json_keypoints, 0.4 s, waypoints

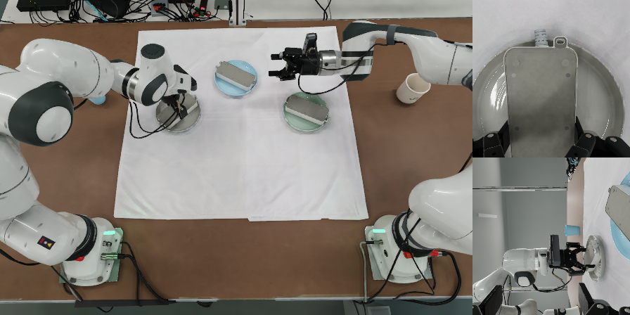R 574 -100 204, -1 100 -1, 0 -1 -100, 88. L 496 267 25, 0 0 -100, -72 -69 0, 71. Camera -95 18 1033, 36 1 -93, -1 -100 -1
{"right": {"points": [576.0, -219.7, 204.8, 574.3, -99.4, 258.3, 574.4, -100.1, 149.9]}, "left": {"points": [496.4, 266.8, 145.2, 463.5, 236.1, 25.0, 529.2, 298.6, 25.3]}}

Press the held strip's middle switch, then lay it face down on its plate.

{"right": {"points": [575.9, -219.6, 204.9, 574.2, -99.4, 258.6, 574.1, -99.9, 150.0]}, "left": {"points": [495.7, 268.6, 143.9, 456.1, 231.7, 23.8, 534.9, 306.8, 24.0]}}
